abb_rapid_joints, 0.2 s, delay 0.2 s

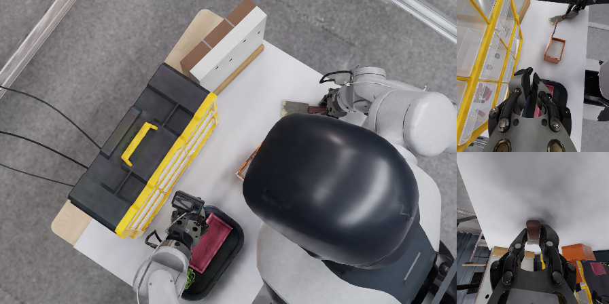R joints -133 -63 102 -108 102 24 -36, 137 -344 12, 28 15 -95, -49 87 0, 24. L joints 75 -34 -44 -116 58 -32 -20, 273 77 207, 14 -78 -62, -98 -17 -1, 0. Camera 163 116 1601, 8 -13 -99, -85 -53 0
T_ROB_R: MoveAbsJ [-133.1,-63.0,101.5,-107.6,101.8,24.2,-35.9], vmax, fine, tool0;
T_ROB_R: g_MoveTo 24.2;
T_ROB_L: MoveAbsJ [74.9,-34.0,-44.0,-115.8,57.7,-31.6,-19.9], vmax, fine, tool0;
T_ROB_L: g_MoveTo 0.0;

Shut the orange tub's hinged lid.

T_ROB_R: MoveAbsJ [-147.6,-63.4,109.8,-113.2,96.3,27.0,-6.9], vmax, fine, tool0;
T_ROB_R: g_MoveTo 0.0;
